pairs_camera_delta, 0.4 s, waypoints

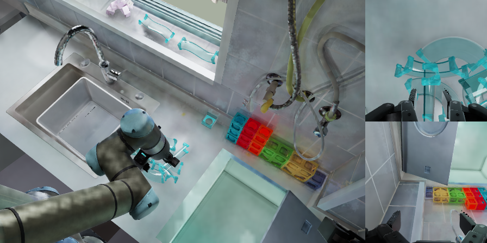R 316 215 483, 30 8 95, -82 -48 30, 88. L -49 135 934, 22 43 88, -75 -50 43, 41. Camera 1156, 0 -47 -88

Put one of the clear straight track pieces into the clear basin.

L: position x=+2 y=+6 z=+12 rotation rx=+0.0 ry=+0.0 rz=-0.1
